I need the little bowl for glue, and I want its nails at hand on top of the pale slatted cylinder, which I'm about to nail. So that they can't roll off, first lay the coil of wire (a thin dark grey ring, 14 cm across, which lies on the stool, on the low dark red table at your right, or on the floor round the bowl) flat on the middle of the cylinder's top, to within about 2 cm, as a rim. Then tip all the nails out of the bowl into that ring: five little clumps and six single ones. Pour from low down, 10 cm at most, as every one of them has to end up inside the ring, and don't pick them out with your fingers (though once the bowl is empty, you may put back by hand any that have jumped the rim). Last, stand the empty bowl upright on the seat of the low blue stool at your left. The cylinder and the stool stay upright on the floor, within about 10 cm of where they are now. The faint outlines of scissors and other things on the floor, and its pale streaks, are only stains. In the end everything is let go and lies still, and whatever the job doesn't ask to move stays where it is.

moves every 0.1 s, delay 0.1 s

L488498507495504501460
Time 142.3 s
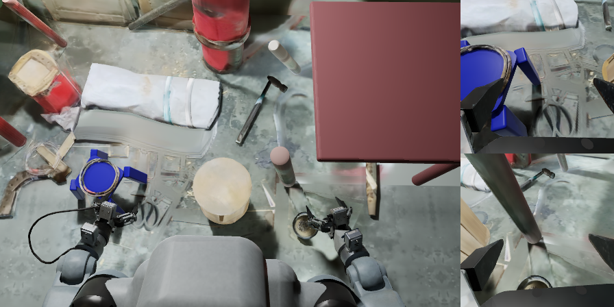C572 R570821306477558578596502526102e601726171 L413820310523559578595504469102e392734173

L476495514490508503460
L464498527486513506460
L463507530481517506470
L470514528485513506482
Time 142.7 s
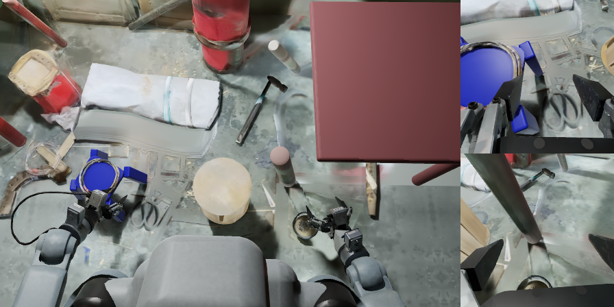C572 R570821306477558578596502526102e601726171 L405821315532573561589499454056e378732186

L482521521490508505491
L496518505494504501500
L497505503e494496510
Le497496503
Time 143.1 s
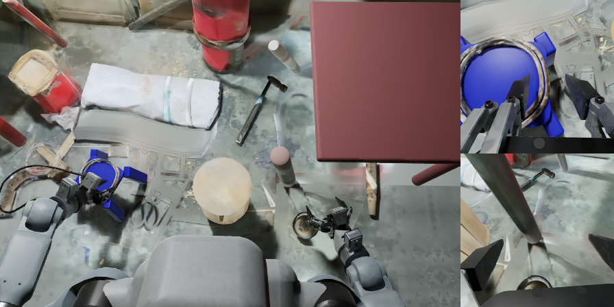C572 R570821306477558578596502526102e601726171 L398827321535581548584496446043e366729204

L498501499
L499501499
hold
hold
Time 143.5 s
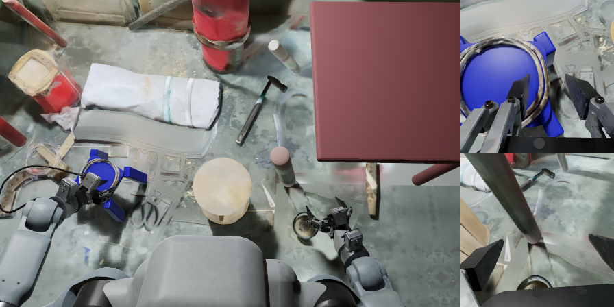C572 R570821306477558578596502526102e601726171 L398827321535581548584496445043e365729205

hold
L499503501
L499506502
L500506502
L500506502
L500506501e497497506
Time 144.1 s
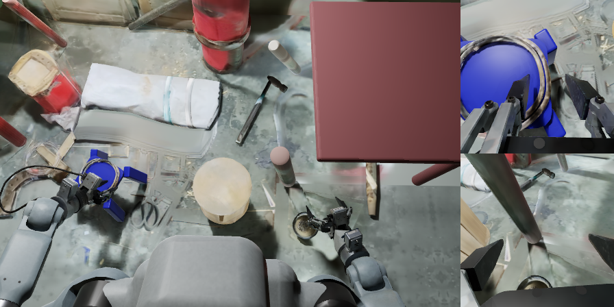C572 R570821306477558578596502526102e601726171 L398829322535581547584496445043e365729206

L500506501e496496506
L499507499
L500507500
L500506501
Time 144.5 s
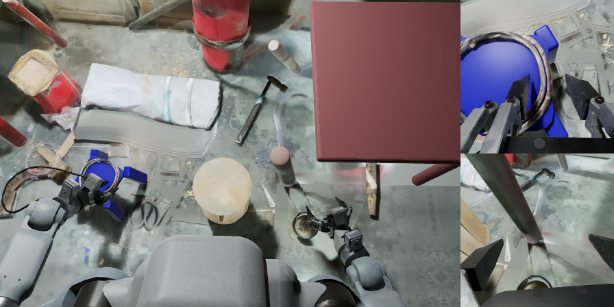C572 R570821306477558578596502526102e601726171 L398832322535581547584496445043e365729207

L500505501
L500505500
L500505501
L500505501
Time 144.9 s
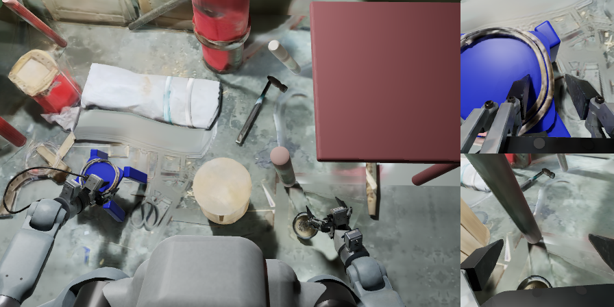C572 R570821306477558578596502526102e601726171 L398834322535581547584496445043e365730208

L499505500
L500500500
L500500500
hold
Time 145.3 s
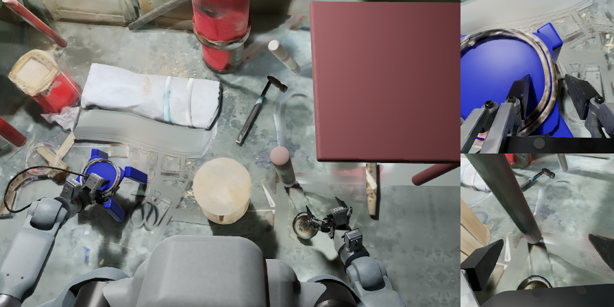C572 R570821306477558578596502526102e601726171 L398834323535581548584496445043e365730208

hold
hold
hold
L500501500501500500460
L500500500501500500460
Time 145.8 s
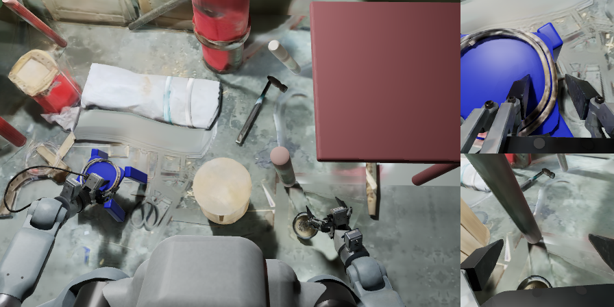C572 R570821306477558578596502526102e601726171 L398834323535581548584496445037e365730208

L500500499500500500470
L500500500500500500487
L500500500500500500487
L500500500500500500487
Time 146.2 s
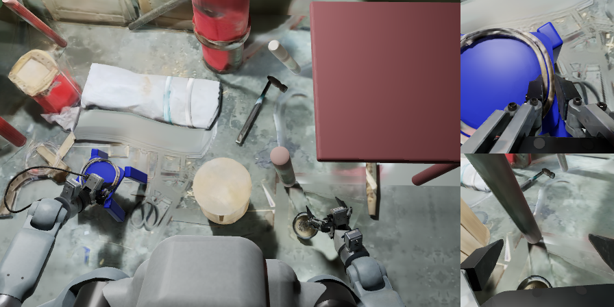C572 R570821306477558578596502526102e601726171 L398834323535581548584497445015e365730208

L503487499
L506475499
L526464498501502500490
L543460495501503500490
L559459491502505499490e496486495
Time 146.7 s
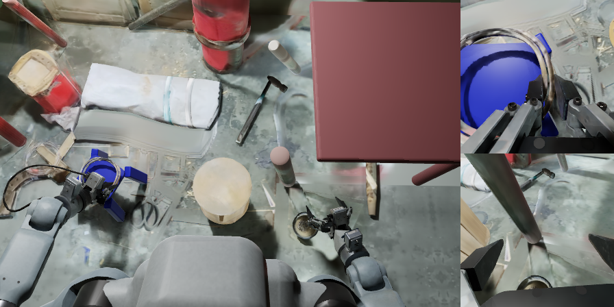C572 R570821306477558578596502526102e601726171 L403825321534582547584496445015e364727206

L564460490502505499490e495487500
R512497496 L567465486501505499490
R523493491 L569467487501506499490
R532493488 L572471487501506498490e495502521
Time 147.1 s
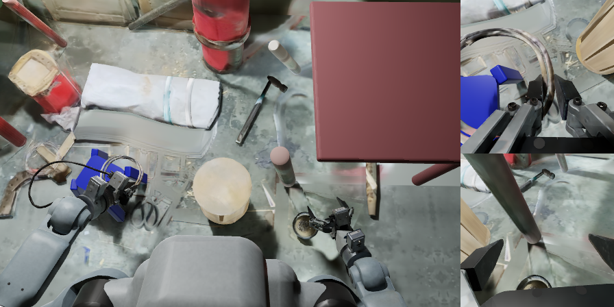C572 R573819305477558578596503527102e602724171 L427811317536582545581497441015e363724206

R533493487 L573472488502505498490e485489541
R535492487 L572478484501506500490
R535492488 L573480483501507500490
R535492488 L574484484501507499490e503514568
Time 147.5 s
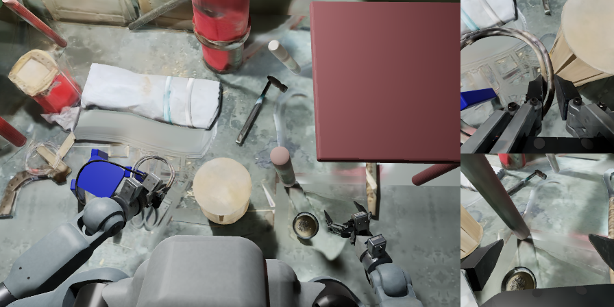C572 R585816301477558578596503527102e603717169 L454802313539581544578497437015e360724222

R534492487 L574487484501507499490e512522575
R532493488 L576495484501506499490e526535576
R529494489 L580499482501506499490e541546574
R518497494 L574512482500506499490e548550555
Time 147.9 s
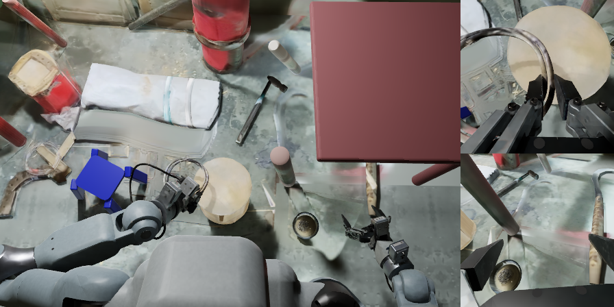C572 R598812297477558578596503527102e604713167 L482800308541581542574497433015e365735247

R507500498 L562524486500505500490
R500500500 L537531492
R500499500 L519531495
L507524499e505497515
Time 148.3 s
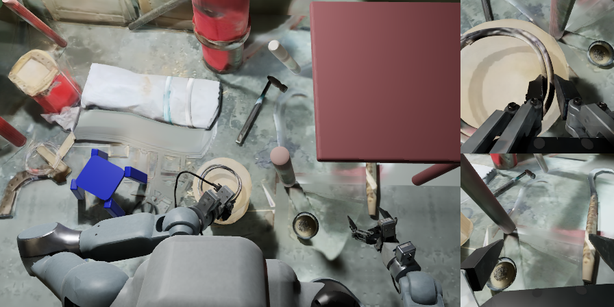C572 R601812296477558578596502526102e604712167 L504808304544580540570497429015e380751261

L504516498e502490520
L501506503
L499503501
hold
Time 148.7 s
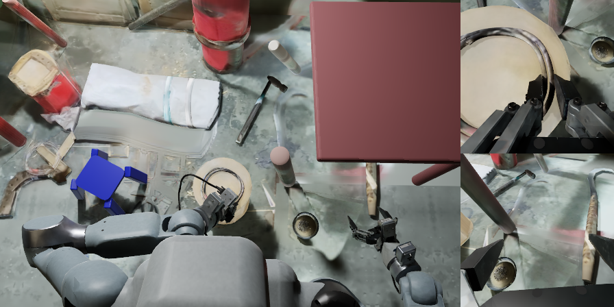C572 R601812296477558578596502526102e604712167 L505814304544581539570496429015e382750266

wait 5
L499499504
L499499507
L500500507e499488516
L500500506e499485520
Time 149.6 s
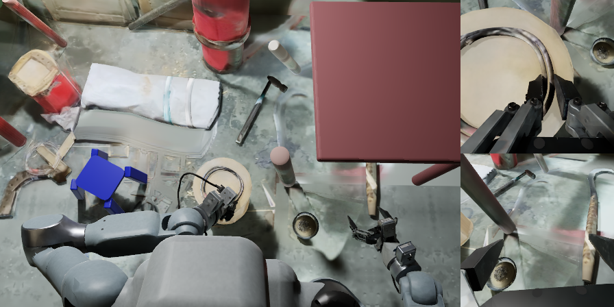C572 R601812296477558578596502526102e604712167 L505814305544581539571496429015e381749267

L500501504
L500501502
Le500496505
Le499496504
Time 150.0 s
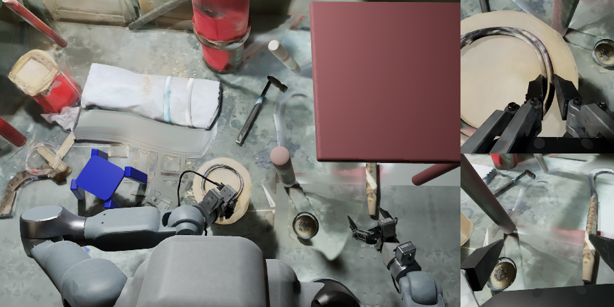C572 R601812296477558578596502526102e604712167 L505814307544581540571497429015e381746272

hold
hold
hold
L500501499500501500514
L500501499500501500512
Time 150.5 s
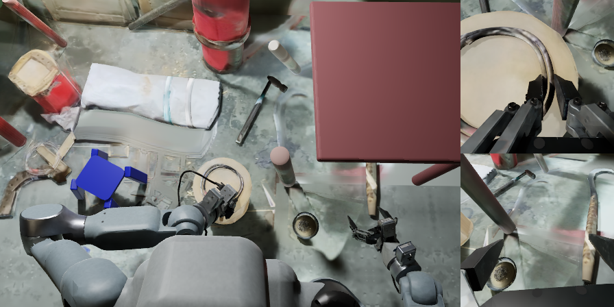C572 R601812296477558578596502526102e604712167 L505814307544581540571497429015e381745273

L500500499500500500509
L499500500
hold
hold
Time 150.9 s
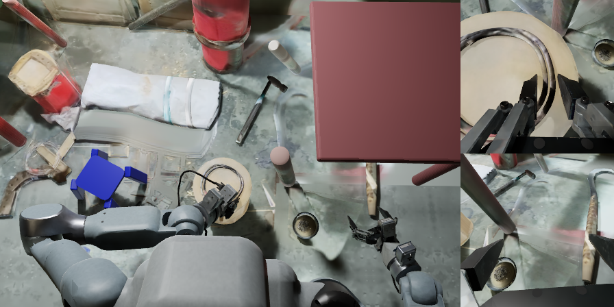C572 R601812296477558578596502526102e604712167 L505814307544581540570497429025e382745273

hold
L502488499
L504476499
L526468501501500497500
L546469499501501495500e535508531
L559488494500501493500e547514532
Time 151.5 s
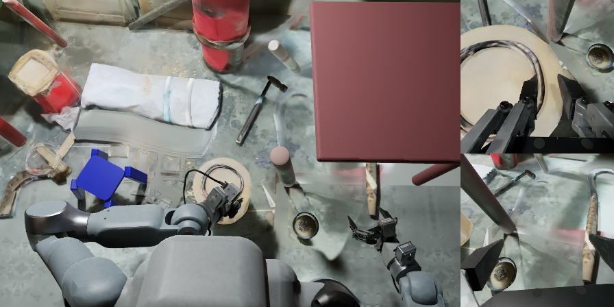C572 R601812296477558578596502526102e604712167 L511807305545581539571495429025e386748276

L562507494500501494500
L556531488498500495500
L549542488499499494500
L539555485498500495500
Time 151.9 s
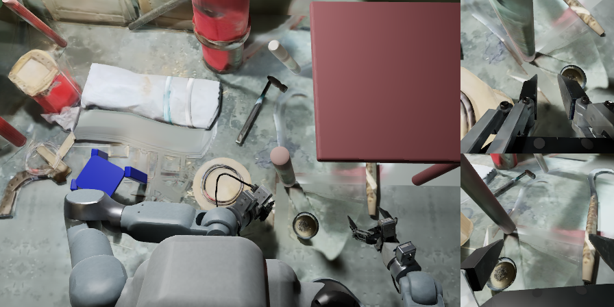C572 R601812296477558578596502526102e604712167 L536811303553575538569488429025e404756284

L535559485497500495500e526521487
L528564487498500495500
L525565488499500495500
L519567489498500497500
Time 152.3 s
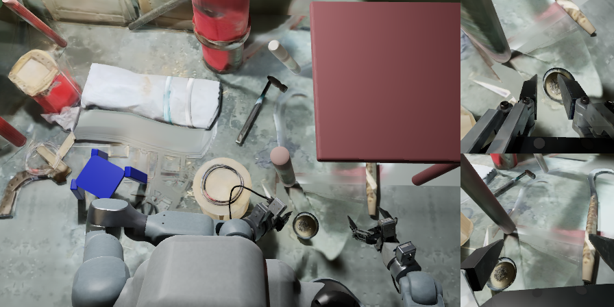C572 R601812296477558578596502526102e604712167 L551833297561570536566479428025e415764279

L517565490498499497500e523522472
L511552496e518518474
L506540498499499499500
L504518504
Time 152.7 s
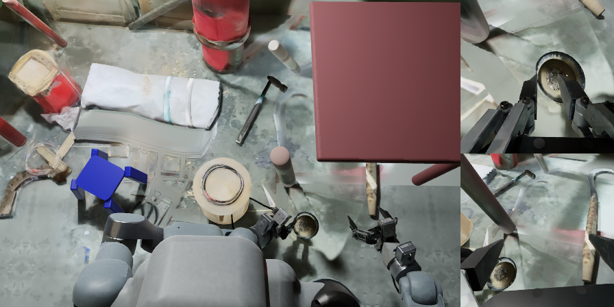C572 R601812296477558578596502526102e604712167 L558855293565568534565475428025e424771271

L499507504
L502499501
L502498500
L502498500
